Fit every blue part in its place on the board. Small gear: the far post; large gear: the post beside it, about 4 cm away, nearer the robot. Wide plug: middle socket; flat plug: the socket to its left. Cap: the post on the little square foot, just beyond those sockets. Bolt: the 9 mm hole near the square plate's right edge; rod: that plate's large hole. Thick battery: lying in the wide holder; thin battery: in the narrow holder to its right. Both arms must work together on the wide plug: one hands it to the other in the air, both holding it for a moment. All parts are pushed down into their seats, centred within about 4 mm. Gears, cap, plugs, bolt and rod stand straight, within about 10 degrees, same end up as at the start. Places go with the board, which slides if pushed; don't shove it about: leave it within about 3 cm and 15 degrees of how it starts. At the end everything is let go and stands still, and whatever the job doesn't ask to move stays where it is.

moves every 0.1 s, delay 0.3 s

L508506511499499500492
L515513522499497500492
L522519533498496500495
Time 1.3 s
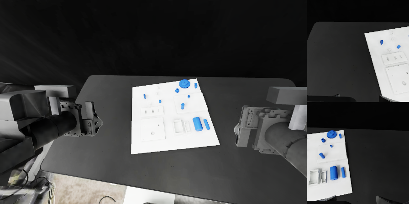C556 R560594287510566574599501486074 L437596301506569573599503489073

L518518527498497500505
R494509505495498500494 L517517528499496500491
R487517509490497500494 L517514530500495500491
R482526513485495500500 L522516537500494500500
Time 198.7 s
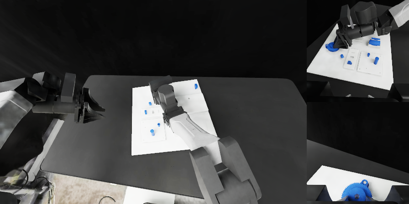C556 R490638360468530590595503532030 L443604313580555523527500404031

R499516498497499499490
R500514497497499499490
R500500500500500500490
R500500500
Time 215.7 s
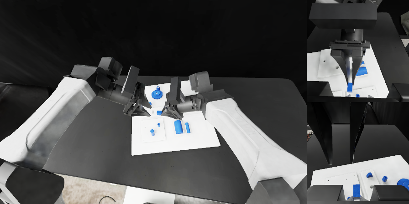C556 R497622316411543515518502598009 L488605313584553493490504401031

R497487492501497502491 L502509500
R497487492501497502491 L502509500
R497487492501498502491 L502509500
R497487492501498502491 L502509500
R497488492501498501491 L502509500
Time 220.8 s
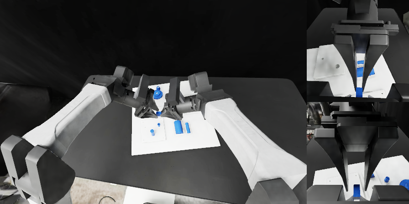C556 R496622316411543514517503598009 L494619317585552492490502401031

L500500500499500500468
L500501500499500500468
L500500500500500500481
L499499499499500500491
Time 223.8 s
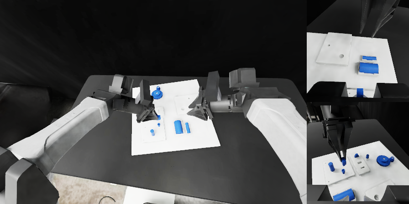C556 R527615315417545533537501593028 L493624316581558512517496402009

R543494482491513497500 L495484515509478503491
R529496484493510498500 L494483516509475504491
R515497486494506499500 L494483517509472504491
R504498489495502499500 L492484517509470504491
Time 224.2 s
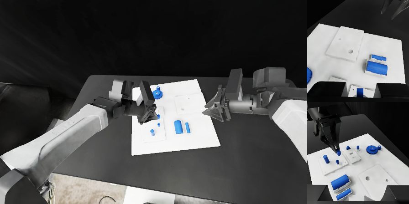C556 R542613314423549542550504587028 L492626318574562526535497406009

R500499489496501500500 L491484516508469504491
R500499490496501500500 L489484517508468504491
R500499492497501499500 L488484517509467504491
R500498492497501499500 L488484516509467504491
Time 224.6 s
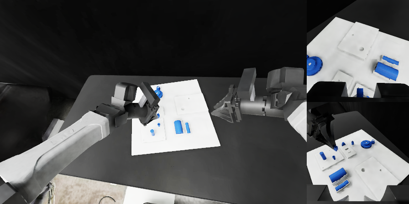C556 R546613312426551544554506584028 L492627319562566543555502417009

R500498492497501499500 L487483514509467503491
R500498492 L486484515508467503491
R500498492 L484486515508466503491
R500498492 L484488516508466503491
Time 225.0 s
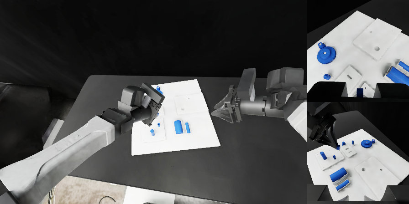C556 R546613312426551544554506584028 L491629322543568559575509435009

R500498492 L485490516507467504491
R500498492 L487493517506467504491
R500497493 L488497515505467505491
R500497494 L487500512504467505491
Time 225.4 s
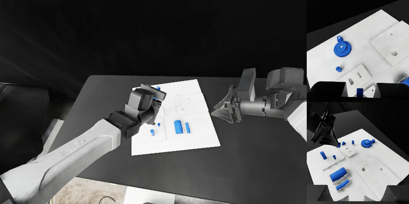C556 R546613312426551543554507584028 L488628324522567571590515458009

R500497494 L487501509504467506491
R500497494 L488501508504470505491
R500497495 L489501507504473505491
R500497495 L491502507504481503491
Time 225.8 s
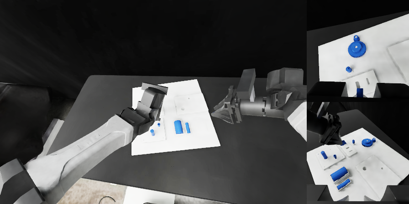C556 R546613312426552543554507584028 L487630328498566575597520485009

R500497495 L492502507504487502491
R500497495 L494502507504492501491
R500497495 L497500508505495501491
R500497495 L499499509505496500491
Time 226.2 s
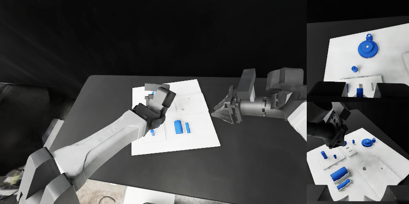C556 R546613312426552543554507584028 L486633329482565574597523503009

R500497495 L501498511505497500491
R500497495 L502499512506497499491
R500498496 L502497512506497499491
R500500497 L502493511506497499491
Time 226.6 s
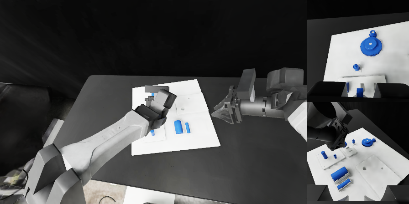C556 R546613311426552543554508584028 L486636330480565573597524505009

R500502498 L501490510506497499491
R500503499 L501489510506497498491
R500503499 L501488510506498498491
R500503499 L501488510506498499491
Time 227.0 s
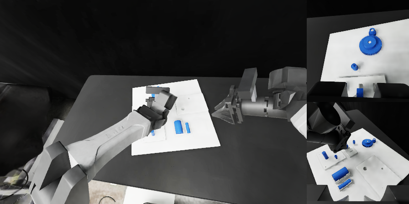C556 R546611311426552543554507584028 L486638330479566573597525505009

R500503499 L501488510506498499491
R500503499 L501489510506498499491
R500503499 L501489509506498499491
R500503499 L501489509506498499491
R500503499 L500489509506498499491
R500503499 L500489509505498499491
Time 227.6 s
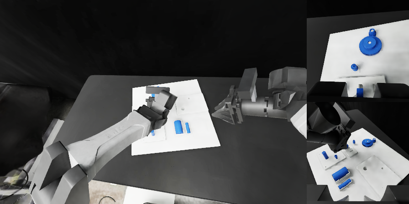C556 R546611310426552543554507584028 L486638330480565573597524506009

R500503499 L500490508505498499491
R500503499 L500490508505498500491
R500503499 L500490508505498499491
R500503499 L500490508505498499491
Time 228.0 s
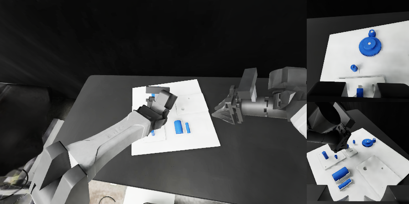C556 R546612310426552543554507584028 L486638331480565573597524506009

R500503499 L500490508505498500491
R500502499 L500490508505498500491
L500490508505498499491
L500490508505498499491
L500490508505498499491
L500490508505498500491
L500490508505498499491
L500490508505498499491
L500491507504498499491
L499491507504498500491
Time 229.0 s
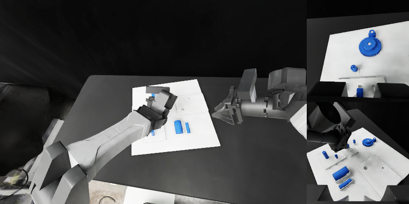C556 R546612310426552543554508584028 L486637331480565574597524506009

L499491506504498500491
L498494507504497500491
L498497508505497501491
L498497508505497501491
L497499508505497501491
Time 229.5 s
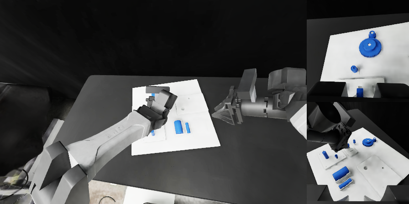C556 R546612310426552543554508584028 L486637331479564574597524506009

L497500508504497502491
L497502506503497502491
L497505505502498502491
L498502505502498501491
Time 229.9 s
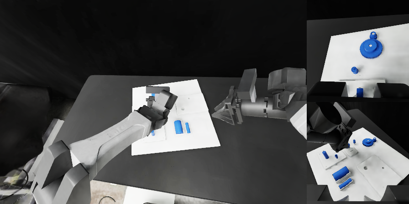C556 R546612310426552543554508584028 L486638332478563575597524508009

L500500500500500500491
hold
hold
hold
